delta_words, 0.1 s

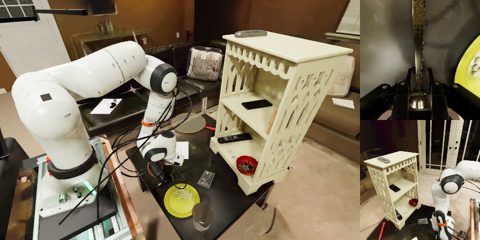R -94 896 630, -7 100 -5, 55 0 -84, 26. Camera 915, -1 59 81, 100 2 0

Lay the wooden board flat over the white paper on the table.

R up 4 near 2 ccw 1 open 6
